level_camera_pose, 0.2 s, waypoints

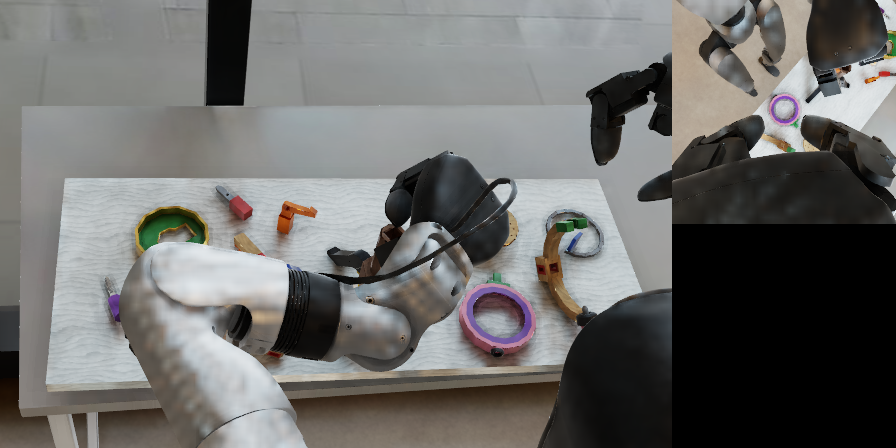R 300 485 463, -39 89 -25, -73 -12 68, 32, tips -21 78 124, -19 118 116, -53 60 56. L 153 608 468, -31 85 43, 76 -5 65, 38, tips 4 59 128, 3 105 132, 42 40 58. Camera 780, 11 78 62, 99 -14 0
R575621366461589475427488568032t500500500i500500500m500500500 L538652367469585543576495565038t500500500i500500500m500500500

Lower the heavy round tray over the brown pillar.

R575621366461589475427488568038 L539650368470584546576492564044
